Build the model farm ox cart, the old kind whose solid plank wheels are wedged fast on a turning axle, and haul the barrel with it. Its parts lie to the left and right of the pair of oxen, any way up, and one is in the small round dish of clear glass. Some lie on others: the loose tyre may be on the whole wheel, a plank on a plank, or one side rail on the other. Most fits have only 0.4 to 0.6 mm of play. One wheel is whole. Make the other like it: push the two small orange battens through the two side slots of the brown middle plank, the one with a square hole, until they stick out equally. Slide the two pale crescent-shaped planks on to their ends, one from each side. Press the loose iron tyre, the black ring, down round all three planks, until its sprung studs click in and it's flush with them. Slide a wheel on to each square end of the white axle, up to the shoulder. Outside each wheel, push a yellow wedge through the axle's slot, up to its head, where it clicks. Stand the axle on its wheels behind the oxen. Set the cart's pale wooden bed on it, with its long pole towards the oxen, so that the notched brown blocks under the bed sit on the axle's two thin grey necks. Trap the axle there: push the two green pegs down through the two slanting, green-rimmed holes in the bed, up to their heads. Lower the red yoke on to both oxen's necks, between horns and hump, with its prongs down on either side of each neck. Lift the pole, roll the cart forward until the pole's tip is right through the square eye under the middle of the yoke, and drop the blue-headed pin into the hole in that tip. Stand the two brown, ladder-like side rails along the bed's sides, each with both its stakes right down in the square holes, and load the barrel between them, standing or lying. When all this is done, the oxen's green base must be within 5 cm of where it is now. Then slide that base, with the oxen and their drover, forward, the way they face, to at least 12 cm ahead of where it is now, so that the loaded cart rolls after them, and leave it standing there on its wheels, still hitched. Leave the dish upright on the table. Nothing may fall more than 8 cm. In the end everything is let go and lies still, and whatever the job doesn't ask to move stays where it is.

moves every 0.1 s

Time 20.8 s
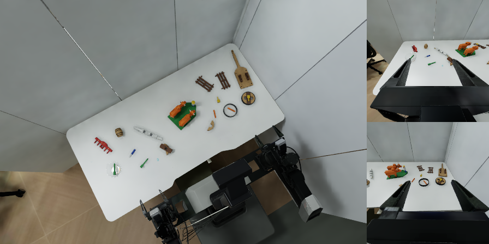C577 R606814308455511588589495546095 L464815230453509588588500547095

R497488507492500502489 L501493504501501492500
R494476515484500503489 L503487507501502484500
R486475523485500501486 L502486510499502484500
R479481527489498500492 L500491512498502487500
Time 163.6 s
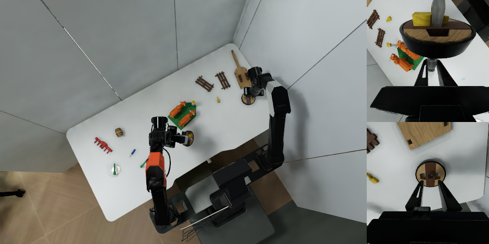C577 R603859368499600500600501499032 L498831303553584516488526404020

R499513499501500499500
R499515499
R499513497
R498510498
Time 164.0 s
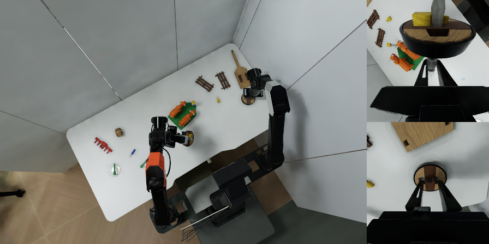C577 R603863368500600501600500498032 L498831303553584516488526404020

R498506498
R499506498
R499507499
R498509499
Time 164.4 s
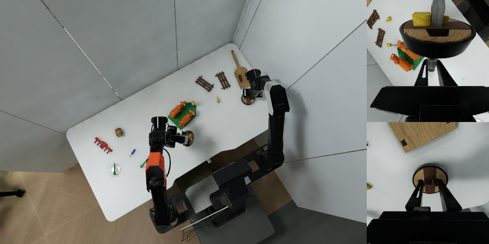C577 R603866368500600501600500498032 L498831303553584516488526404020

R498508499
R498505499500500499468
R499502498500500499468
R499502498500500500475
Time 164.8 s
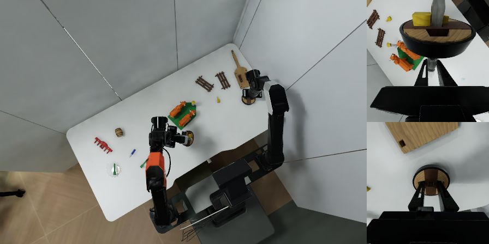C577 R603867368500600501600500498025 L498831303553584516488526404020

R499502498500500500475
R499502498499500500475
R499502499
R499502499
R499502499
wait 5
L499500502496494498490
L499499504492487495490
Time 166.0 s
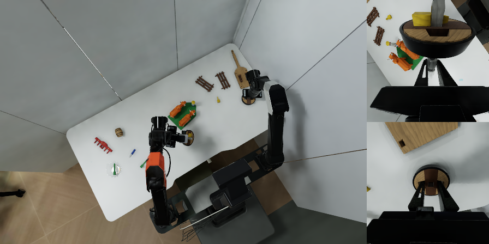C577 R603867368500600501600500498025 L498831303553583516492524403020

L499499505491485494490
L499500504490485494490
L499500504490486494490
L499500504490486494490
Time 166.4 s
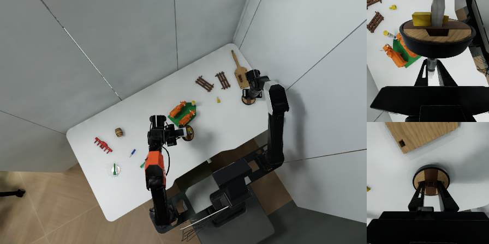C577 R603867368500600501600500498025 L499830305557581517515510402020

L500500504490485494490
L500500504490486494490
L500500504490487494490
L499500504490486494490
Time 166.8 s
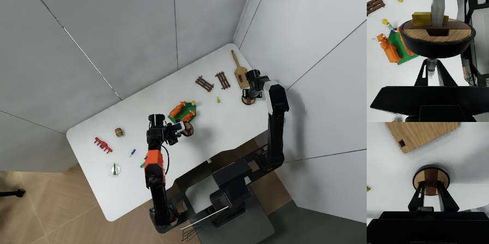C577 R603867368500600501600500498025 L499829306561577517538490408020

L500500504489486494490
L500499504489486494490
L500499505490487494490
L499500504489487494490
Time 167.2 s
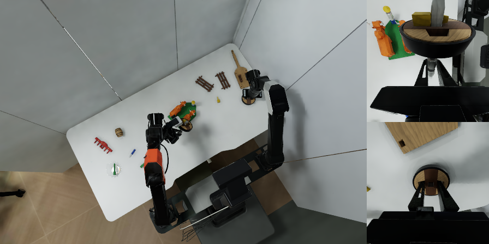C577 R603867368500600501600500498025 L500829308565574517554472421020

L499500504489487494490
L500500504489487494490
L500500504489487494490
L500499504489487494490
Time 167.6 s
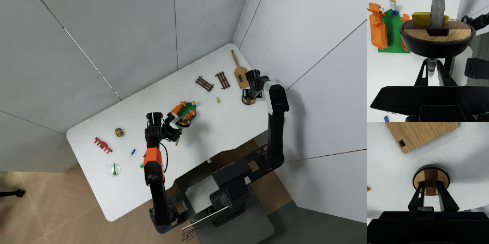C577 R603867368500600501600500498025 L500829309568571517564454439020

L500499504489487494490
L499499505489488493490
R498487499 L499499505489488493490
R498473499 L499500505488487494490
